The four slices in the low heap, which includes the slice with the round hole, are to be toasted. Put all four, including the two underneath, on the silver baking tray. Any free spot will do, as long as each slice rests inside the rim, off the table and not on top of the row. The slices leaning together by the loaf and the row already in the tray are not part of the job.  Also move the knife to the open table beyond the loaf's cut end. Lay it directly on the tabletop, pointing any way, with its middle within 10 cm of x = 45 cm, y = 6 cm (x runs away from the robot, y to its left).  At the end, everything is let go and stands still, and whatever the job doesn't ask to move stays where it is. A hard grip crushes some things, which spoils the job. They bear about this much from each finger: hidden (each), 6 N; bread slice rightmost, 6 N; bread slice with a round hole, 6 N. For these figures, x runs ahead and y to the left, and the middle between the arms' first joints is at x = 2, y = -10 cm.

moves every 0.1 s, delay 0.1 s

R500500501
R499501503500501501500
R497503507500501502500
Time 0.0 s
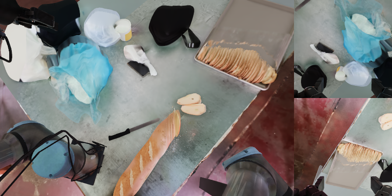C566 R619586307512587548403501524088 L411591352509589544402500520087

R495505512500502504500
R492508517499503506500
R489511523499504508500
R485514528498505510500
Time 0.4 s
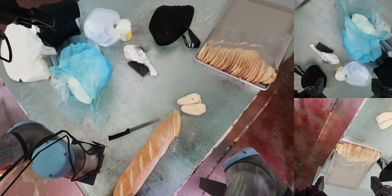C566 R617588310510588547403497526088 L411591352509589544402500520087

R481516534498505511500
R476520539497506512500
R471523544496507513500
R464527548495508514500
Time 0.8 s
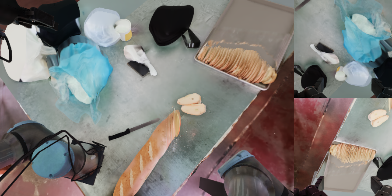C566 R613592318503589545405488530088 L411591352509589544402500520087

R457531551494509514500
R449535554493510514500
R441539555492511514500
R432543556490512514500
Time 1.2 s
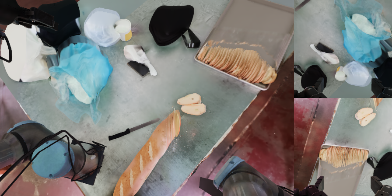C566 R602600331496591540410479538088 L411591352509589544402500520087

R423548555489512514500
R414552553488513513500
R404556550488513512500
R395561545487514511500
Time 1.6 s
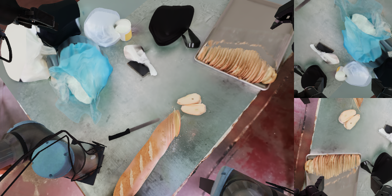C566 R583611344489594532417473550088 L411591352509589544402500520087

R417547532490510507500
R411550527490511506500
R404554521489511505500
R390562516488513505500
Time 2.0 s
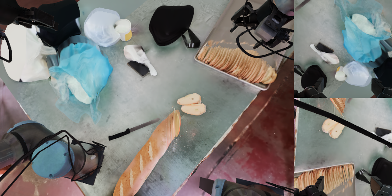C566 R561624352485596525425473560088 L411591352509589544402500520087

R410550511490510504500
R402555505490511503500
R395560497490511502500
R383568489489513501500
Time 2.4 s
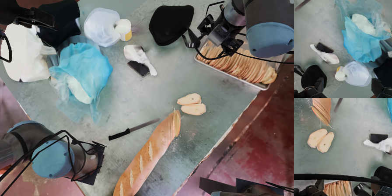C566 R537637354484597517432476569088 L411591352509589544402500520087

R406555489491510500500
R400559481491511499500
R397562472491511498500
R388569462491512497500
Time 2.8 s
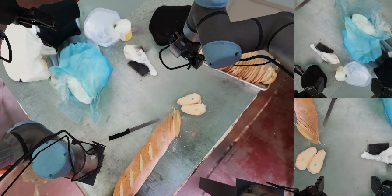C566 R512652351485598511438482577088 L411591352509589544402500520087

R411556467493510498500
R410559459494510497500
R410561452494510497500
R406567442494511496500
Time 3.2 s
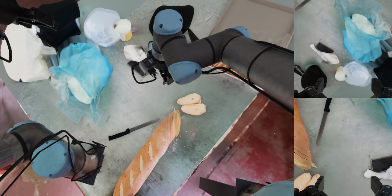C566 R489667341488599506445489583088 L411591352509589544402500520087

R426553452495509496500
R427555446496509496500
R430555442496509496500
R429558435497510495500
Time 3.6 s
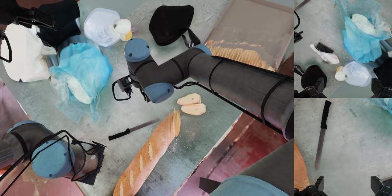C566 R470681328492600502452494587088 L411591352509589544402500520087

R431560430497510495500
R436559429498509495500
R443555431498509495500
R451550436499508496500
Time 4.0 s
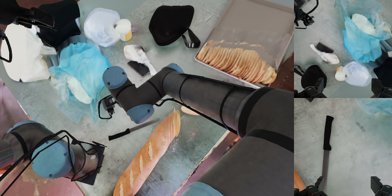C566 R454695312496600500459498591088 L411591352509589544402500520087

R460543442499507496500
R468536451500506497500
R475529460500504497500
R483521471500503498500
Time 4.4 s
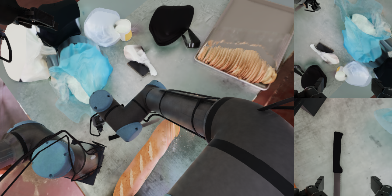C566 R445705298499600500464500593088 L411591352509589544402500520087

R489514482
R494508490
R496504495
R498502498
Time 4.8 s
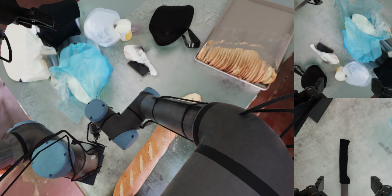C566 R442708294500600500466500594088 L411591352509589544402500520087

R499501499
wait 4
R500515500
R501543497
R503557495500499500500
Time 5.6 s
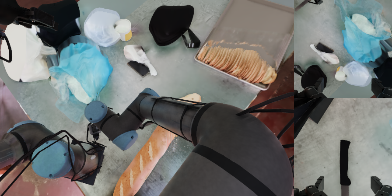C566 R442710294500600500466500594088 L411591352509589544402500520087

R503551494
R503537495
R503521497
R502511498
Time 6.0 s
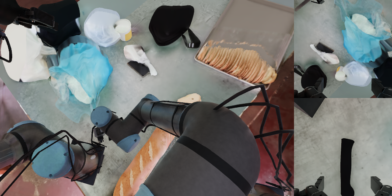C566 R442721293500600500465500594088 L411591352509589544402500520087

R502505499
R501502499
hold
hold
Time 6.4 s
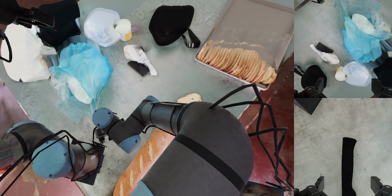C566 R442723292500600500465500594088 L411591352509589544402500520087

hold
hold
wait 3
R499498501
hold
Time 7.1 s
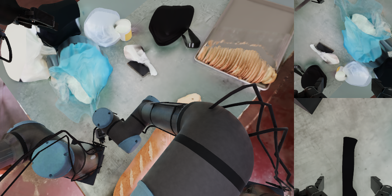C566 R443723292500600500465501594088 L411591352509589544402500520087

hold
hold
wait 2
R500501500500500500460
R500500500500500500460
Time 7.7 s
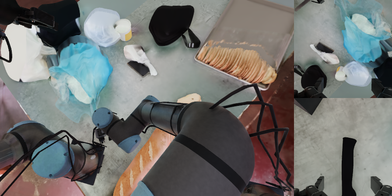C566 R442722292500600500465500594088 L411591352509589544402500520087

R500500500500500500460
hold
R500500500500500500460
R500500500500500500460
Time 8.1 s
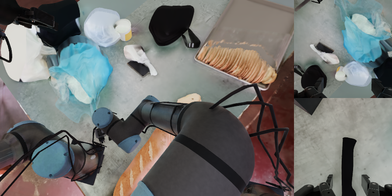C566 R442722292500600500465500594047 L411591352509589544402500520087

R500500500500500500460
R500500500500500500460
R500493500500500500463
R500487500500500500478
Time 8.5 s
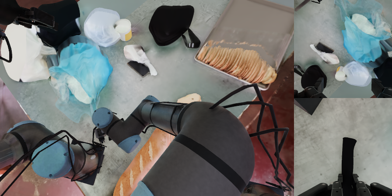C566 R442722292500600500465500594022 L411591352509589544402500520087

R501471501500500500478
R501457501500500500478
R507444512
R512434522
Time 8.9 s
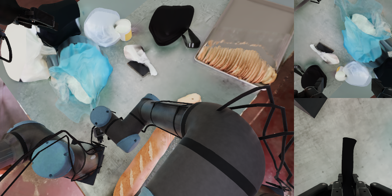C566 R443715293500600500465500594022 L411591352509589544402500520087

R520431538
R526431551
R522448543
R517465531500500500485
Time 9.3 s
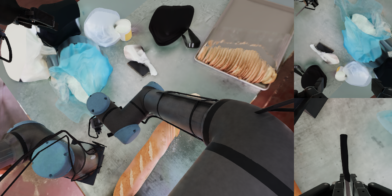C566 R447699302500600500465500594011 L411591352509589544402500520087

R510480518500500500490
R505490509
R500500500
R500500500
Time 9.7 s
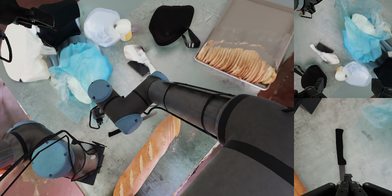C566 R449695306500600500465500594000 L411591352509589544402500520087

hold
hold
R497505496500499500540
R494510494500498500540
R491514491500498500540
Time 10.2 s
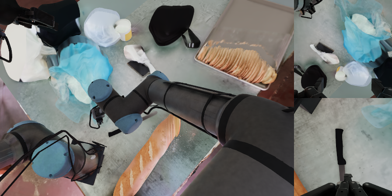C566 R449695306500600500465500594000 L411591352509589544402500520087

R490517489500497500540
R490518489500497500540
R491517490500497500540
R492515491500497500529
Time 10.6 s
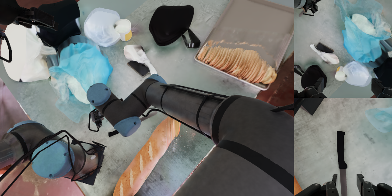C566 R447698304500600500463500593040 L411591352509589544402500520087

R493514491500498500530
R494513492500498500519
R494512492
R495512493499498499500
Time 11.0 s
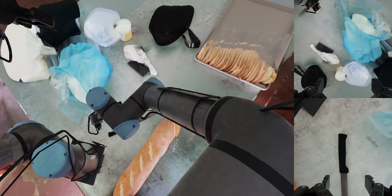C566 R445701302499600500461499592070 L411591352509589544402500520087

R495511493
R495510494
R495509494
R496508494500499500500
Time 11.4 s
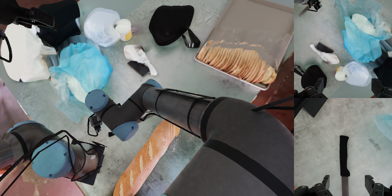C566 R444703301500600500460500592070 L411591352509589544402500520087

R497508495
R497507496
R498507496500499500500
R498507495
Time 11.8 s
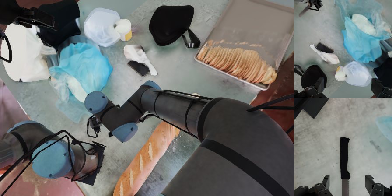C566 R443704300500600500459500591070 L411591352509589544402500520087

R498507496
R498507496
R498506496
R498506496500499500500
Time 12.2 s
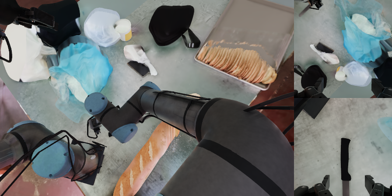C566 R442705300500600500459500591070 L411591352509589544402500520087

R498505496
R498505497
R499506496
R499506496499499499500
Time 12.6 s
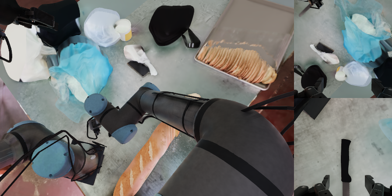C566 R442706299499600500458499591070 L411591352509589544402500520087

R499506496
R499506496
R499505497
R499504498
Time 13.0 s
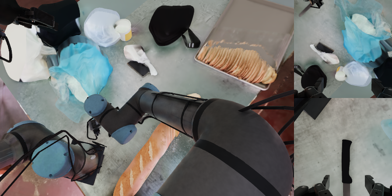C566 R441706299500600500458500591070 L411591352509589544402500520087

R500503498
R500503498
R500502498
R500502499
hold
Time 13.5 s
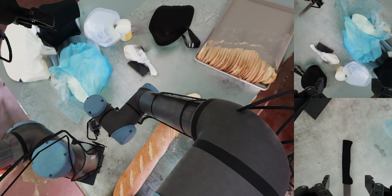C566 R441707298500600500458501591070 L411591352509589544402500520087

hold
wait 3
R500515501
R500544502
R500559502
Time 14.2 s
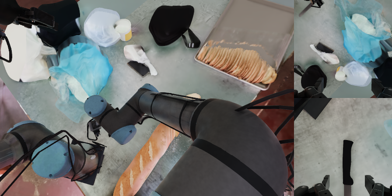C566 R441709298500600499458501591070 L411591352509589544402500520087

R501553501
R502538500
R502522500
R501512500
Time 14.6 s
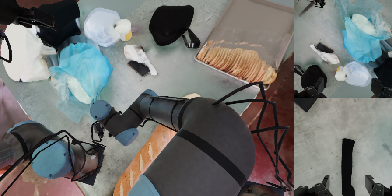C566 R441721299500600500458501591070 L411591352509589544402500520087

R501506500
R501503500
hold
hold
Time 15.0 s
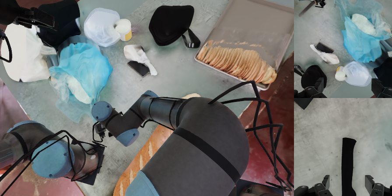C566 R441723299500600500458501591070 L411591352509589544402500520087

hold
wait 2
R500499500501499500460
R500499500501499500460
R500499500501499500460
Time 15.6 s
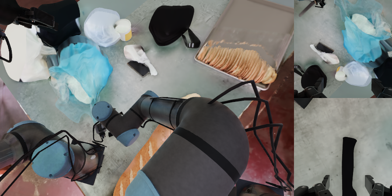C566 R442723299500600500458501591070 L411591352509589544402500520087

R499498500
R499498500500500501460
R499498500500500501460
R499498500500500500470
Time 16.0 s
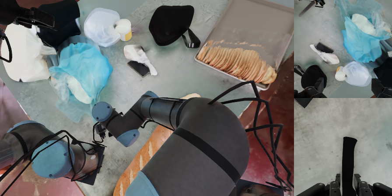C566 R441722299500600500457500590030 L411591352509589544402500520087

R499499500500500500470
R500493500500500500478
R500487500500500500478
R500472501500500500479
